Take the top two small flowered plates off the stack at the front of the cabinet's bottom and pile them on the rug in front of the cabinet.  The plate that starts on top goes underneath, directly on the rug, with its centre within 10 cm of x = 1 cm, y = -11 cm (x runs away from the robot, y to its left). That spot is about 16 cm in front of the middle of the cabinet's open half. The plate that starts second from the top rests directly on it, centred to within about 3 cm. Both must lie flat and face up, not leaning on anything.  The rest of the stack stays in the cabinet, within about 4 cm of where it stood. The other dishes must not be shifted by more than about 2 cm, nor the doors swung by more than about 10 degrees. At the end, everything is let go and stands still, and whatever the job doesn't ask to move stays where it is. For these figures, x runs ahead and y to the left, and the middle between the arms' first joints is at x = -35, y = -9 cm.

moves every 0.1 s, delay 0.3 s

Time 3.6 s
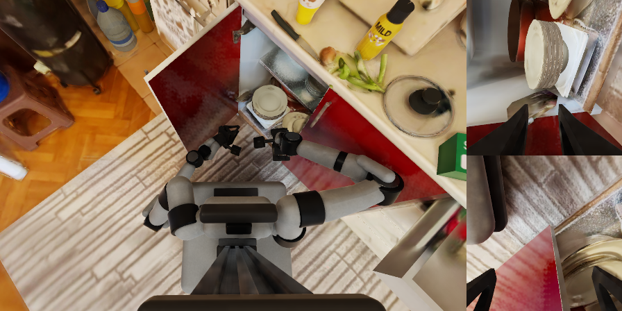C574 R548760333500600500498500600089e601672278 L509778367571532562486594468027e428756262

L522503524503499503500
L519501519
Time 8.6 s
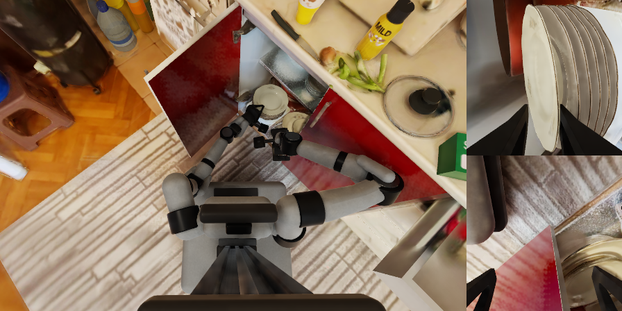C574 R548760333500600500498500600089e601672278 L538787398566534567477594475027e460755292

hold
hold
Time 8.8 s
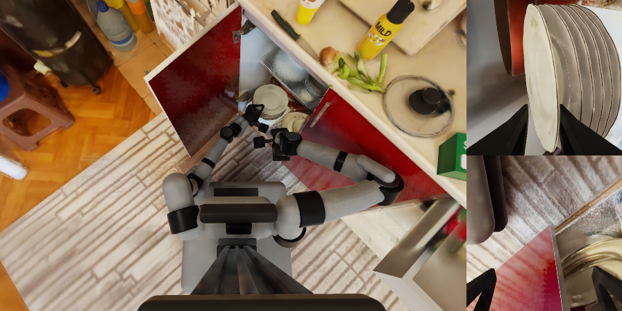C574 R548760333500600500498500600089e601672278 L538787398566534567477594475027e460755293

L499500500500500500472
L500500500500500500472
L500500500500500500487
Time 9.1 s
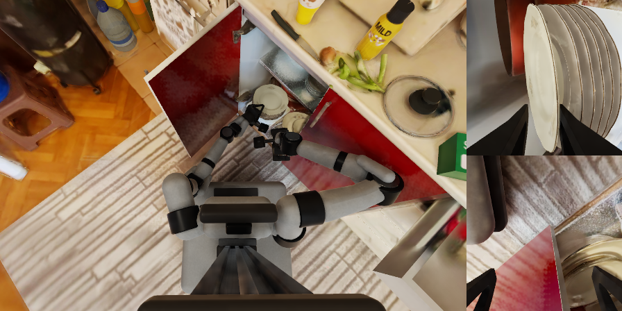C574 R548760333500600500498500600089e601672278 L538787398566534567477594475027e460755293

hold
hold
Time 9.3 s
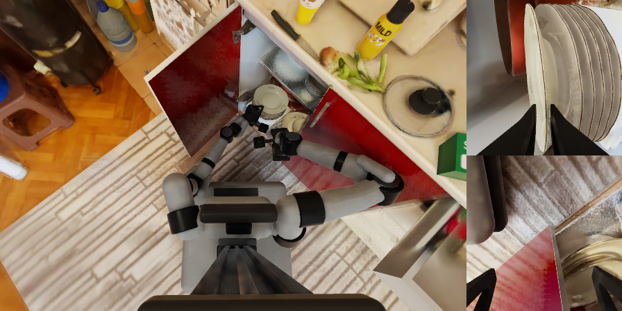C574 R548760333500600500498500600089e601672278 L538787398566534567477594475008e460755293

hold
L500488499
